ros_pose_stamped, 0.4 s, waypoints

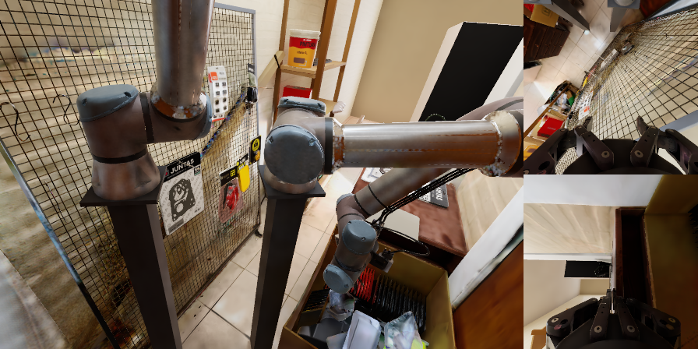R -37 -558 12, 60 -80 0, 0 0 -100, 5. L 377 153 618, 51 3 -86, -1 100 3, 87. Camera -564 4 563, 83 -20 -53, -18 -98 9
right_pose: {position: {x: -0.0375, y: -0.5583, z: 0.0116}, orientation: {x: -0.223, y: 0.672, z: -0.671, w: 0.221}}
right_gripper: {position: 0.0050}
left_pose: {position: {x: 0.3769, y: 0.1529, z: 0.6176}, orientation: {x: -0.002, y: 0.965, z: 0.016, w: 0.262}}
left_gripper: {position: 0.0874}

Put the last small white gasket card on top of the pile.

right_pose: {position: {x: -0.0306, y: -0.6301, z: 0.0859}, orientation: {x: -0.075, y: 0.717, z: -0.612, w: 0.324}}
right_gripper: {position: 0.0000}
left_gripper: {position: 0.0876}
